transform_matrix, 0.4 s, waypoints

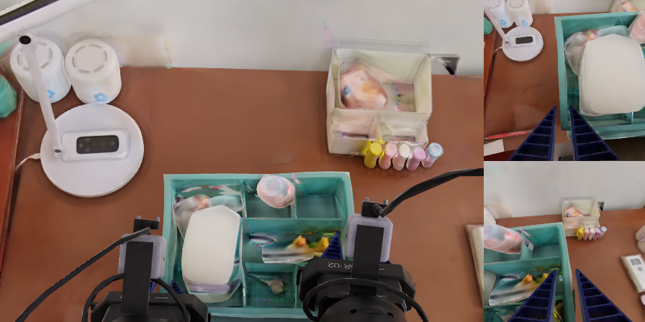R 421 -108 256, 81 -12 -57, -16 -99 -1, 29. L 389 118 241, 66 -8 -74, -12 -99 0, 20. Camera 190 40 1008, 42 -3 -91, -8 -100 0
right matrix: 0.566 -0.158 0.810 0.421 -0.099 -0.987 -0.123 -0.108 0.819 -0.011 -0.574 0.256; gripper: 0.029
left matrix: 0.739 -0.119 0.663 0.389 -0.088 -0.993 -0.079 0.118 0.668 0.000 -0.744 0.241; gripper: 0.020

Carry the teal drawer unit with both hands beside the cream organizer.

right matrix: 0.564 -0.154 0.811 0.423 -0.092 -0.988 -0.124 -0.111 0.821 -0.004 -0.571 0.246; gripper: 0.000
left matrix: 0.740 -0.119 0.662 0.391 -0.089 -0.993 -0.079 0.118 0.666 0.000 -0.746 0.229; gripper: 0.000
